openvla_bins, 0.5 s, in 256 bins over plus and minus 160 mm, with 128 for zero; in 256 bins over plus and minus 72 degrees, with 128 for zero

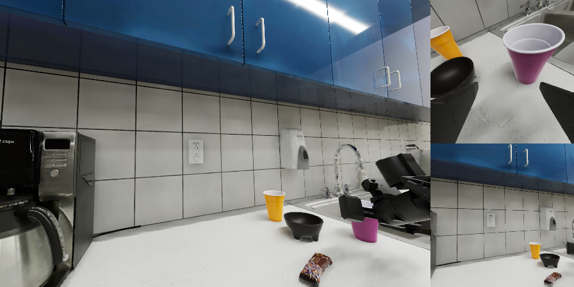R 437 222 472, 11 56 82, 96 14 -22, 86. Camera 286, -2 -100 8

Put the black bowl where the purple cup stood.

70 119 154 99 144 153 254
